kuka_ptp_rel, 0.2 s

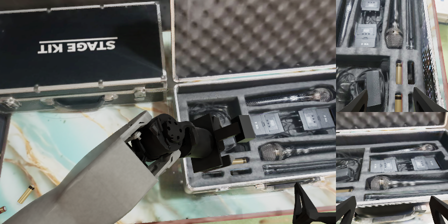R joints 37 -6 -8 128 -9 -24 4, 407 -288 161, 93 0 -37, 0 -100 -1, 89. L joints 27 26 -51 -100 6 43 45, 498 -106 151, 11 -70 -70, -99 -14 -1, 54. Camera 356 30 685, 39 -2 -92, -1 -100 1

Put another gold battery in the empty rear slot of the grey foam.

L: PTP_REL {A1 -5.87, A2 2.56, A3 5.47, A4 -4.79, A5 1.46, A6 0.73, A7 -4.77}
L: GRIP(55.9)
